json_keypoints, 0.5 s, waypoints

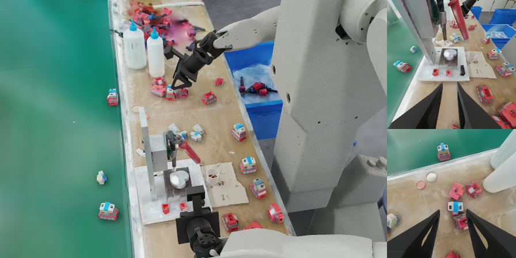R 376 -346 76, 59 -18 -78, -30 -95 0, 52. L 414 218 105, 2 -87 -49, -100 -2 0, 29. Camera 523 835 1027, -13 -70 -71, -98 18 0
{"right": {"points": [304.9, -324.7, 170.1, 386.9, -312.0, 76.2, 365.5, -380.7, 75.8]}, "left": {"points": [412.6, 322.2, 163.3, 390.0, 217.2, 104.4, 438.9, 218.0, 104.7]}}

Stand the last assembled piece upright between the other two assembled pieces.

{"right": {"points": [316.3, -336.8, 144.7, 397.8, -323.3, 50.4, 376.8, -392.3, 50.0]}, "left": {"points": [412.6, 322.2, 163.3, 390.2, 217.2, 104.4, 439.0, 218.0, 104.7]}}
